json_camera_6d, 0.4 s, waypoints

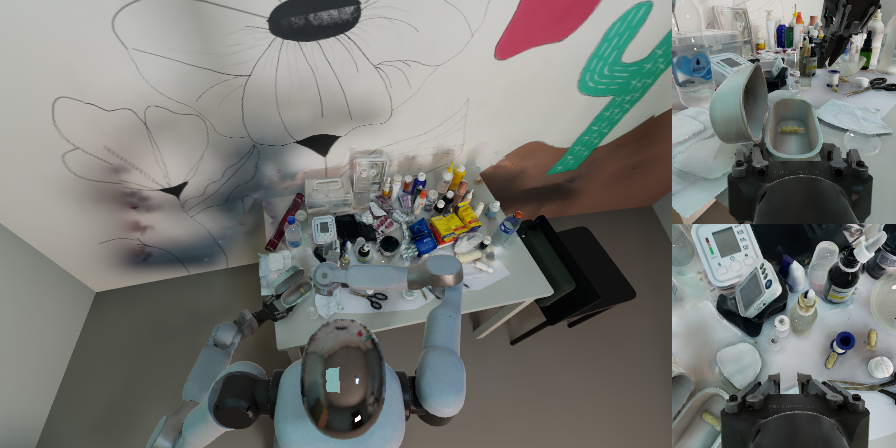R -10 214 1428, 7 17 98, 97 24 -11, 20. L -180 298 1443, 69 -33 65, 67 64 -39, 61. Camera 1410, 1 -53 -85
{"right": {"position": [-0.010, 0.214, 1.428], "rotation": [0.249, -0.958, 0.144, 0.966, 0.235, -0.108], "gripper": 0.020}, "left": {"position": [-0.180, 0.298, 1.443], "rotation": [0.285, -0.698, -0.657, 0.669, 0.636, -0.385], "gripper": 0.061}}

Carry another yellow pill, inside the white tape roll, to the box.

{"right": {"position": [0.057, 0.222, 1.459], "rotation": [0.629, -0.774, 0.069, 0.744, 0.575, -0.339], "gripper": 0.021}, "left": {"position": [-0.180, 0.299, 1.443], "rotation": [0.285, -0.697, -0.657, 0.668, 0.637, -0.386], "gripper": 0.045}}
